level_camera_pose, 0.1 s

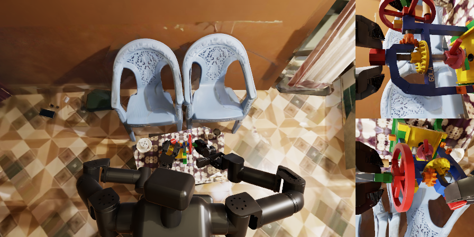R 110 1181 374, -52 59 62, -1 -72 69, 14. L -40 1115 361, 25 34 91, -96 -1 27, 32. Camera 1405, -1 90 43, 100 1 0
R527795344448559562499428569014 L490779340525534591404499527032

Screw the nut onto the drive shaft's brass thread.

R528795343449569552499439580000 L490779340525534591404499527001
